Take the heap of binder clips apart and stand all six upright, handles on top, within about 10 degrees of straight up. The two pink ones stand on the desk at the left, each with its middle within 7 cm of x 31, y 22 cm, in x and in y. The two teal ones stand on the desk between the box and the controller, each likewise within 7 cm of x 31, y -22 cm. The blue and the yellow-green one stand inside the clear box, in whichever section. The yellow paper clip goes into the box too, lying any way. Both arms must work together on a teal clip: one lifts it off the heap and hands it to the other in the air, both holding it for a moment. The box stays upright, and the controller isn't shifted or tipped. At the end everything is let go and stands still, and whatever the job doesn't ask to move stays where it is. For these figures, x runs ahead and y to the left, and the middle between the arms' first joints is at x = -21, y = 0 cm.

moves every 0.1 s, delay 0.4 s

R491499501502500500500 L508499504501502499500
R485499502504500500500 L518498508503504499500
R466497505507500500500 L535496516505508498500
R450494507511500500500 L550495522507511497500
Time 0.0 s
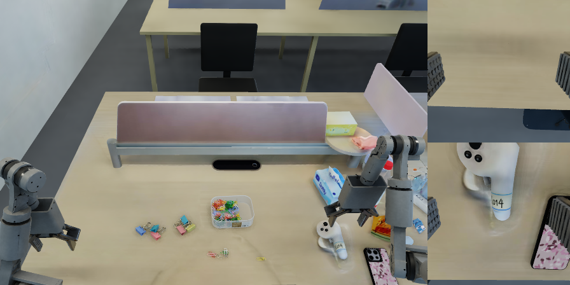C540 R601697393500600501600500502082e612668345 L389696372499600502600501504082e387675334

R442493508512499500500 L556494524508512497500
R440494508512500500500 L558494525508513497500e515494508
R440493508513500500500e469504494 L558494525508513498500e512493509
R440493507513499500500e473502494 L556494524508513499500
R441494508512499500500 L558494524509513498500
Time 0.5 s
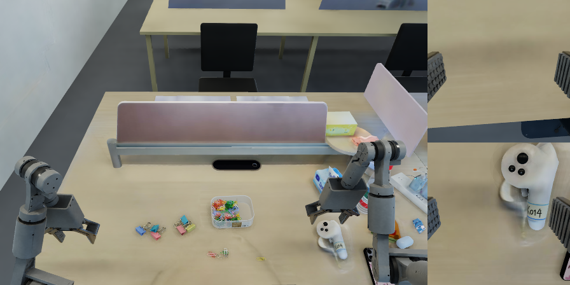C540 R580695396500599516600500502082e601671344 L409695381505599512599496490081e394675336

R440494507512499500500 L558494524510512498500
R440493507512499500500 L557494524509512499500
R440493507512499500500e481492502 L557494524509512500500e508487513
R449495505510499500500e491490507 L546495519508510500500e501488512
R462495506509499499500 L532496514506508500500
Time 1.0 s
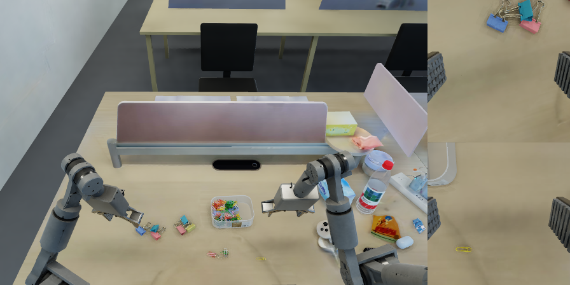C540 R547691400500591540600500501082e583672341 L440692395514595527594496466081e403672340

R480498503505500500500 L518498507502504500500
R493500500e507492511 L506499501
Re510492513 L503499500e492496505
R503500503 L502499500e491496504
R503501501
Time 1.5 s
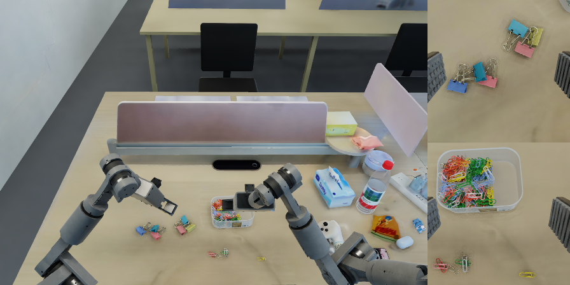C540 R522687402498583556600501502082e574669341 L460690405520592535588499452081e406668344

R502501501
R502501501
R502501501
hold
hold
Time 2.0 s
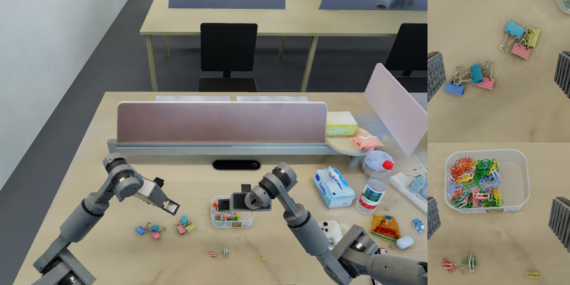C540 R522687403498583556600501502082e576667343 L461690405520592535587500452081e405665346

hold
R505505495497500500495 L498504500499506502495
R508510489494500500495 L496508501497512505495
R519513474488501500492e515498507 L492516503493524510495
R529514461483501500492e520498508 L489522504491535514492
R529519467482501499492 L486523506489537513492e490469523
R524525470480501500492 L486524506487539511492e498467523
R517541478479502500492 L485524506487540508492
R510554487480502500492e514510492 L486524505486540505492
R506550490484501500492e513507494 L488519505487532503492
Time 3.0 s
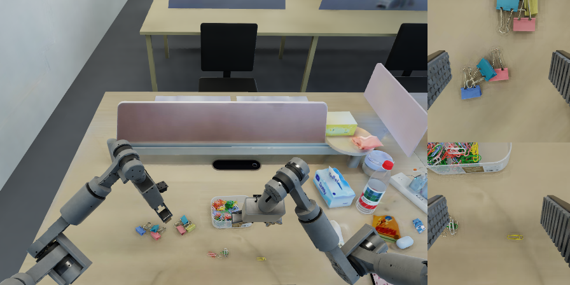C540 R534697387500596529600500501067e582669344 L457701405513599507542501409068e403655354

R506542495489501500492 L492513504490524502492
R503526497494501500492 L497506502495513501492
R501513498498501499492 L500501501499503501492
R500505499500500500492 L500500500500501500492
R500501499500500500493 L500500500500500500494
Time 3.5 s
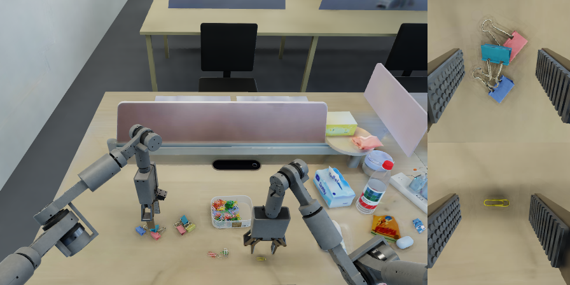C540 R538719381500600502600500499053e586672341 L450712407503598480483481403056e408642361

hold
hold
hold
hold
R499501499
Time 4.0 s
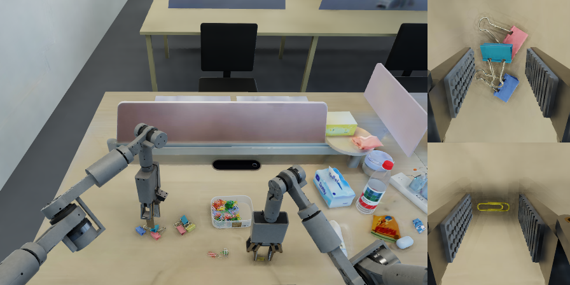C540 R539722381500600500600500498039e587674339 L450712407502598479480480404042e412639362

R499501499
R499501499500499501500
R499502499
R499502499
R499502499e506497504
R500502499e508497504
R502503500
R500502500
R500500500
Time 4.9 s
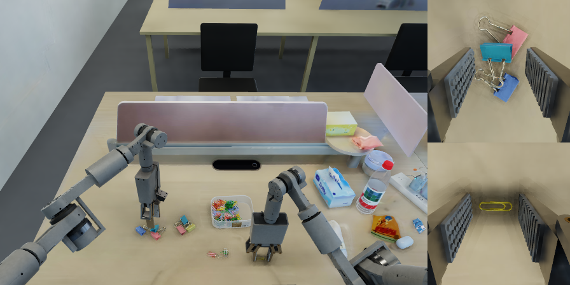C540 R537724379499600499600501499039e587674339 L450712407502598479481480404042e412639362

hold
R500500500
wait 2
R500500499500500500495
R500501500500500500495
R500501500500500500495
R500500500500500500495
R500500500500500500495
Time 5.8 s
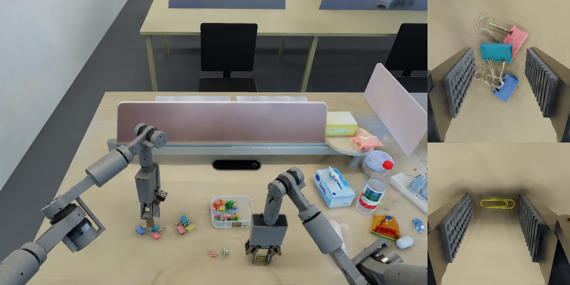C540 R538724380500600500600500499038e589673340 L450712407502598479481480404042e412639362

R500500500500500500495
R500500500500500500495
R499500500500500500495
R499501500500500500495
R500501500500500500495
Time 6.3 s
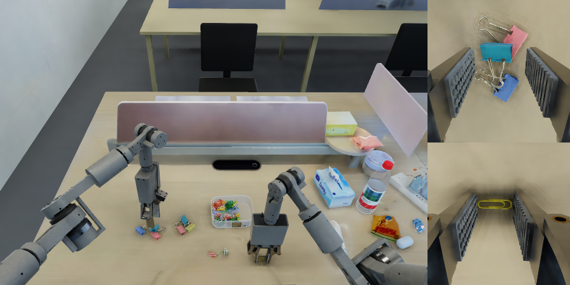C540 R538724380500600500600500498029e589673340 L450712407502598479481480404042e412639362

R500500499500500500495
R499496500500500501509 L500504499
R499492500 L500509499
R500477504500509500500 L499515498
R499464507500517500500 L499519496499500501500
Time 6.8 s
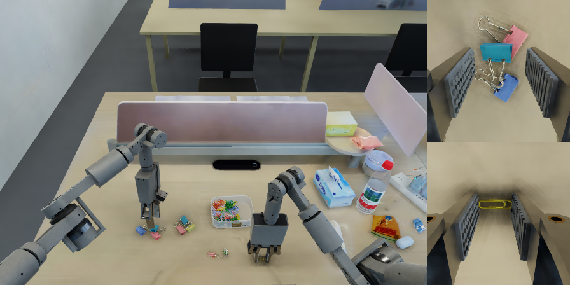C540 R538724380500600500600500499027e588673341 L450712407502598479481480404042e412640362

R494456517500527502500 L499516496
R493452524500537502500 L500511497
R490466537500540502500 L500506498
R487482548499541503500e478470520
R487493553498541503500e480467521 L500500500500500500495
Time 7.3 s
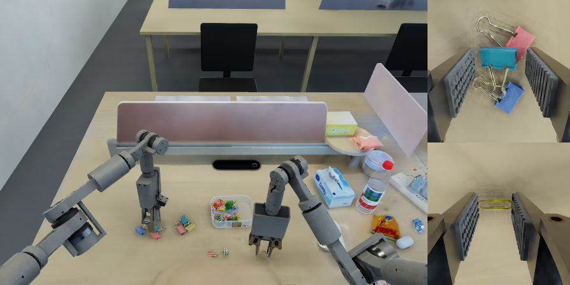C540 R538710383499600499596501472027e583668345 L450719406501598479481479404042e413642361

R488499557498540502500 L500500500500500500495
R489511549497538502500 L500500500500500500492
R489521541498536502500 L500500500500500500492
R493530524498524501500 L500500500500500500492
R496535510498512501500 L500500500500500500492
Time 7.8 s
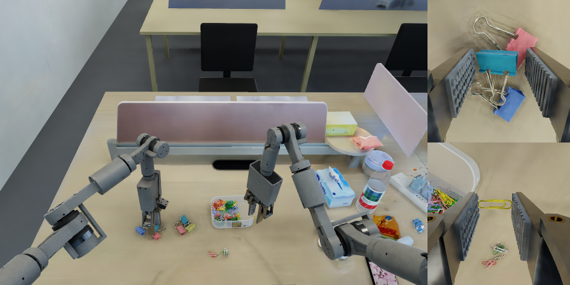C540 R532701410495600500546502411027e571653354 L450720406501598479481479404037e413643361

R498532503499506500500 L500500500500500500495
R499527499e507503501 L500500500500500500495
R500517499e509502502 L500500500500500500506
R503510499
R501504500 Le496497502
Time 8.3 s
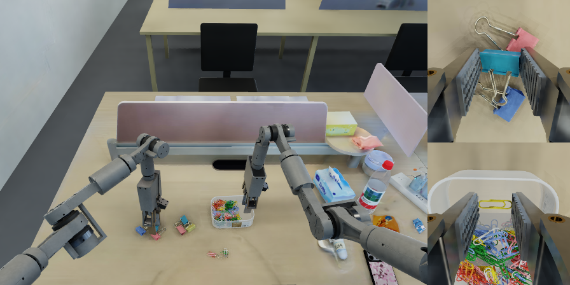C540 R528718423493600500507501400027e565644357 L450720406501598479481479404032e413643361

Le496497502
L498500501
hold
hold
hold
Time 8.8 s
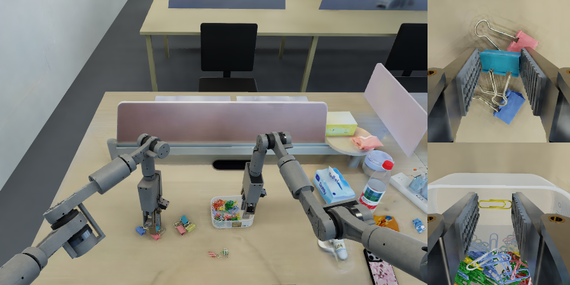C540 R528721423493600500507501400027e566645358 L451720406501598479480479404032e413642361

R500500500500500500514 L500495501
R500500500500500500511 L500490501
R500500500500500500508 L503482502500494499500
L506476502500489499500
R500495500 L513479501498476498500
